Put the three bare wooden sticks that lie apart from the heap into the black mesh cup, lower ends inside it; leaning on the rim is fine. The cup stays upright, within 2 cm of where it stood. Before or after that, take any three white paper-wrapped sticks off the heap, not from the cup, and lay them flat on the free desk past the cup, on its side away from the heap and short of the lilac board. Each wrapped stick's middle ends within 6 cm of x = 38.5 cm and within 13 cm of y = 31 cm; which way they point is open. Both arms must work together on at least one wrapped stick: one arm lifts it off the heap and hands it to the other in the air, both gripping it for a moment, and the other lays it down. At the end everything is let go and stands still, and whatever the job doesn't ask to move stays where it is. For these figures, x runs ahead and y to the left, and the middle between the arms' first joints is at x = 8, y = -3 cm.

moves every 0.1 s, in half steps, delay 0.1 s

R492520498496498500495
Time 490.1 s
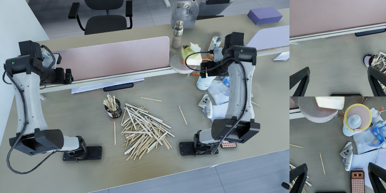C558 R581654374499589545600499505098 L403651365496589545600503503098

R482540495492496500495
R472558492488494497488
R470562490488494497490
R475554489490496495495
R477554489490498495488
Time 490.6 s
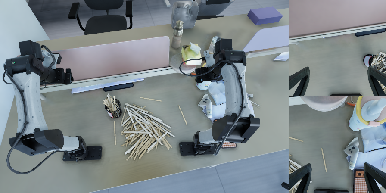C558 R576666373496594535599500511084 L403651365496589545600503503098

R475556489490498495488
R473562488488496495494
R482540493494498496500
R480542493494498496488
R476554495492498496488
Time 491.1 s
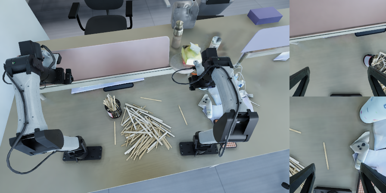C558 R570679371496597525599500516069 L403651365496589545600503503098

R470568490486496495495
R482550495488500495500
R482552497488500495489
R478560499488498495488
R470574494484496495494
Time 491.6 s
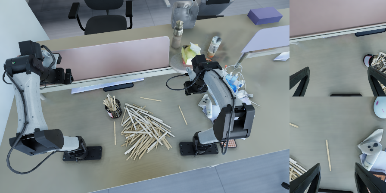C558 R564691369497599517598500521053 L403651365496589545600503503098

R480556495488498497500
R482554495488498497490
R480558497490498497490
R476568495486496497495
R482554493488498497500
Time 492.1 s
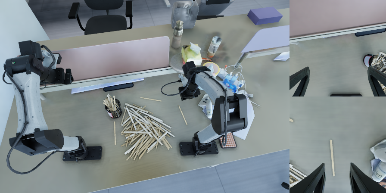C558 R559705368497600507597501525040 L403651365496589545600503503098

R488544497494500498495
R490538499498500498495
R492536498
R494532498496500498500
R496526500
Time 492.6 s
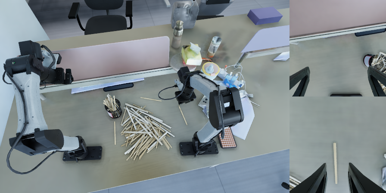C558 R556714367498600502596501526035 L403651365496589545600503503098

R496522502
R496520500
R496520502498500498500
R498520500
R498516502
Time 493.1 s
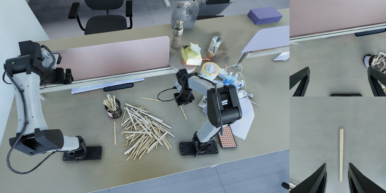C558 R556718367499600501596501527035 L403651365496589545600503503098

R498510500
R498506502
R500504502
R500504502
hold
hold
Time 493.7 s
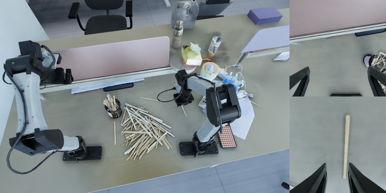C558 R555720367499600500596501527035 L403651365496589545600503503098

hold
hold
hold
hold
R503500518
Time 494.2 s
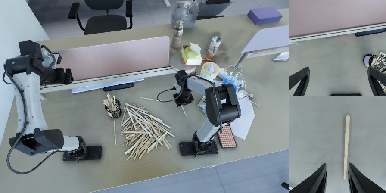C558 R555720367499600500596501527035 L403651365496589545600503503098

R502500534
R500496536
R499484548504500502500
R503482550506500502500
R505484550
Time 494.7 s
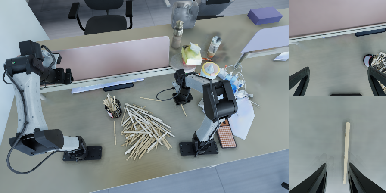C558 R555722370500600498597500526035 L403651365496589545600503503098

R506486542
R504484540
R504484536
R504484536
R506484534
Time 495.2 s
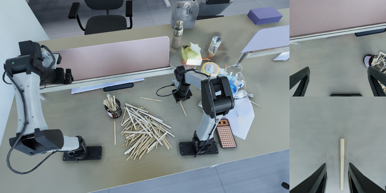C558 R555722375500600499597500525035 L403651365496589545600503503098

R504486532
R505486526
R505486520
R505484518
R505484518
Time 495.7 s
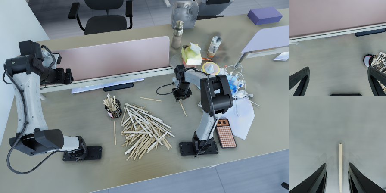C558 R555722377500600499597500526035 L403651365496589545600503503098

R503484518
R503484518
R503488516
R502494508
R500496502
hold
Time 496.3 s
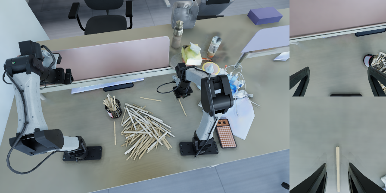C558 R556720380500600500596500526035 L403651365496589545600503503098

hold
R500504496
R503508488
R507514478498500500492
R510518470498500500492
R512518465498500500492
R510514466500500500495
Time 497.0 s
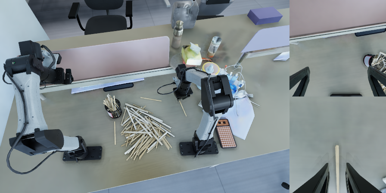C558 R557723378500600499596500527027 L403651365496589545600503503098

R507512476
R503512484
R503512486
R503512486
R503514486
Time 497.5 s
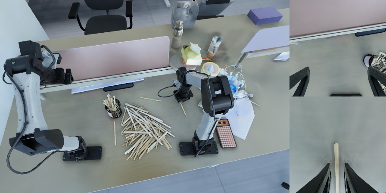C558 R557725376500600499596500527023 L403651365496589545600503503098

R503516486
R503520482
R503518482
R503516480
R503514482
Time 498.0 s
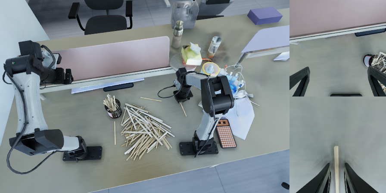C558 R557727377499600501596500527023 L403651365496589545600503503098

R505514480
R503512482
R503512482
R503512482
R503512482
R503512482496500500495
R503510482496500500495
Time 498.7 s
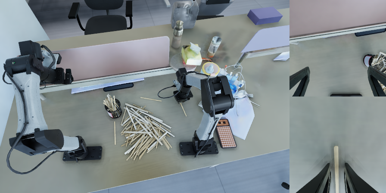C558 R557727377499600501596500527022 L403651365496589545600503503098

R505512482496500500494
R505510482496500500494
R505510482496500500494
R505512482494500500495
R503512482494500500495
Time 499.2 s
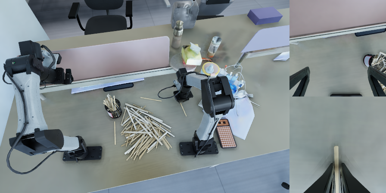C558 R557727377499600502596500527012 L403651365496589545600503503098

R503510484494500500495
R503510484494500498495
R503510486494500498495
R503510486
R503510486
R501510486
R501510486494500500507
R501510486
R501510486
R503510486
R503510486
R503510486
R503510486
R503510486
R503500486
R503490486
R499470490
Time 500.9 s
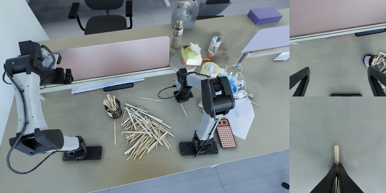C558 R558727376499600502596501527004 L403651365496589545600503503098

R496450492
R476430507510498505500
R452410529525496511500
R420396538537492518500
R394396532539490522500
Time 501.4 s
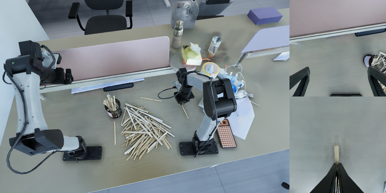C558 R556721371499600498596501529005 L403651365496589545600503503098

R389408524537490526500
R395416518533494526500
R401420519533496526500
R427434518525498521500
R427432516525498521500
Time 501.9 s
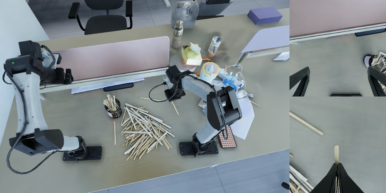C558 R539710372489598515592505539005 L403651365496589545600503503098

R419428514527496524500
R403418513531494526500
R429428512525498521500
R429428512525498521500
R419422512529496524500
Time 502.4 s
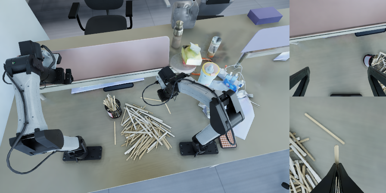C558 R527705372479595524589508545005 L403651365496589545600503503098

R405414509533492526500
R433424508525496521500
R435424508525498521500
R425418510531498524500
R410410505535494526500
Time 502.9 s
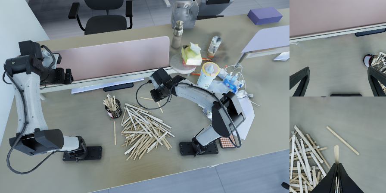C558 R514699371468589533585511552004 L403651365496589545600503503098

R410410501533494526500
R412410499533494528500
R416410501533496528500
R416410497533494528500
R416414495531494528500
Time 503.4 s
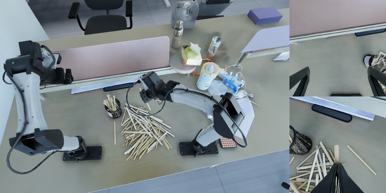C558 R496691370454577545578511562004 L403651365496589545600503503098

R420420494529494526500
R420426492529494524500
R416432491529494524500
R422440492527494520500
R422446490527492520500
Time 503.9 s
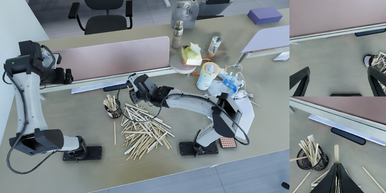C558 R480681368439559553571510570004 L403651365496589545600503503098

R416442489529492522500
R425448488527492518500
R425456484527490516500
R417450485531490520500
R431454486527490518500
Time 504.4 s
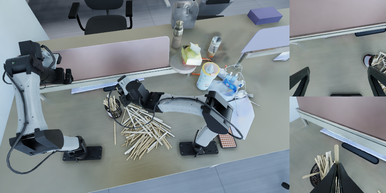C558 R465677366429541556564507576004 L403651365496589545600503503098

R439474483523492513500
R443482483525492515500
R457512480519494513500
R477550479512496505500
R495572482506498496500
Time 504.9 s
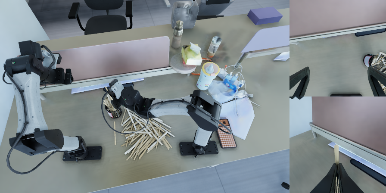C558 R454675363421523557559502581004 L403651365496589545600503503098

R501566484
R501550484
R497524488
R497518488
R495514490
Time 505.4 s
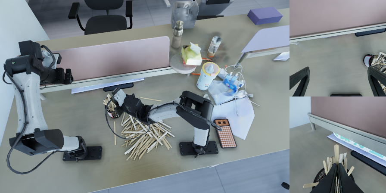C558 R455688361421524556558499581005 L403651365496589545600503503098

R495516488
R495518488
R495512488
R495510490
R495510490
